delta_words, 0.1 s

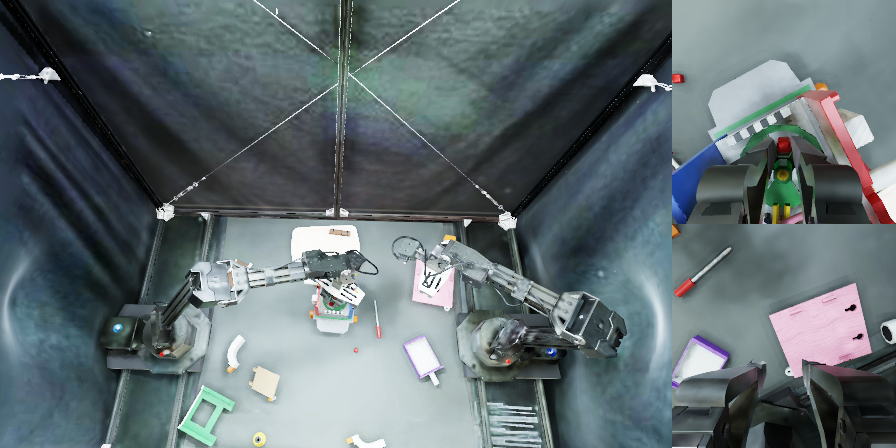R 290 1083 352, 1 100 0, 52 0 85, 29. L 9 1156 310, -10 98 -15, -84 0 54, 11. Camera 1254, 2 90 44, 100 -2 0

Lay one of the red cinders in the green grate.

R right 0 L right 0 tipaway 0 open 13
